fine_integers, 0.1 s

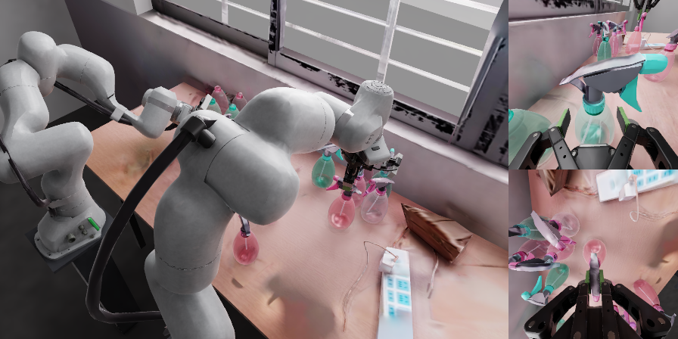R 577 -326 211, -1 0 -100, -95 -31 0, 18. L 579 183 89, 46 -81 -35, -87 -50 1, 88. Camera -140 -617 1049, 50 47 -73, 69 -73 0
57750,-32605,21105,25378,-18497,-93,1835,57935,18350,8896,19015,-10870,13083,8760

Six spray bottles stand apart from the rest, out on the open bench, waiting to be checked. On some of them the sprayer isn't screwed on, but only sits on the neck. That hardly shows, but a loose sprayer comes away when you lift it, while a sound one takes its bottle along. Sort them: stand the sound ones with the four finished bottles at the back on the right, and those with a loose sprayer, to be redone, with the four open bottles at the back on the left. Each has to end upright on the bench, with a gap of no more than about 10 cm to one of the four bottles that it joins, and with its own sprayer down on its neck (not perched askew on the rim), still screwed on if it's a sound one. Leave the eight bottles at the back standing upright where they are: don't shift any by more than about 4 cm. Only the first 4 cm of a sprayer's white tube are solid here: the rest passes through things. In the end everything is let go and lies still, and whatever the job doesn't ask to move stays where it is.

57305,-34314,18277,25396,-18485,-61,37,57564,19232,8334,19017,-10860,13251,8760
